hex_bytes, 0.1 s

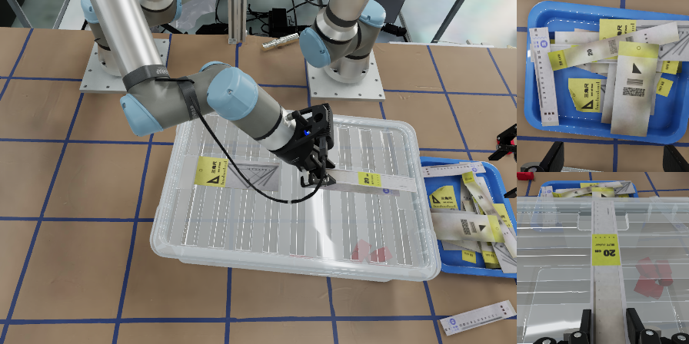R 189 615 350, 69 72 -6, -8 -1 -100, 34. L 565 608 347, 0 100 0, 2 0 -100, 88. Camera 830, 5 87 49, 100 -6 0

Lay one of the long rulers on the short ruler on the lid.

7E87FF81A800800800BBC80F844800801802741014
